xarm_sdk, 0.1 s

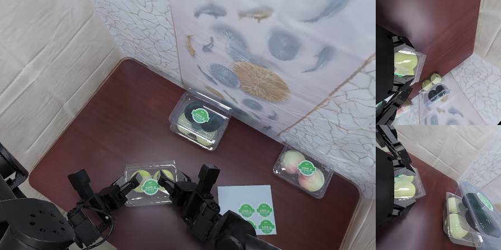R 276 183 81, 29 79 -54, 46 -61 -64, 69. L 201 280 80, 81 -1 -58, 46 -61 65, 69. Camera 178 53 980, 28 18 -94, 53 -85 0
right.set_servo_cartesian([276.2, 183.0, 81.5, -130.0, -32.7, 4.5])
right.set_gripper_position(547)
left.set_servo_cartesian([201.2, 280.4, 80.1, 132.1, -29.3, 65.4])
left.set_gripper_position(552)

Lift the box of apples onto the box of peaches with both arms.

right.set_servo_cartesian([276.0, 183.2, 80.5, -130.0, -32.8, 4.4])
right.set_gripper_position(430)
left.set_servo_cartesian([199.4, 281.7, 80.0, 132.1, -29.3, 65.8])
left.set_gripper_position(431)
